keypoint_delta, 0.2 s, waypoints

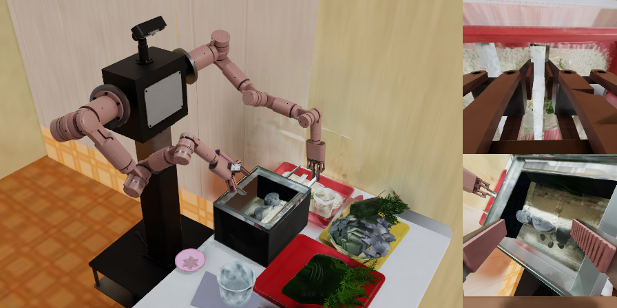R 58 1102 1405, 63 75 19, -17 37 -91, 79. L 391 1303 1712, 9 99 -7, 81 -12 -58, 13. Camera 1365, 0 56 83, 100 0 0

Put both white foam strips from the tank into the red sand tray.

R518496517488531482452521479 L501509500519498488483503514
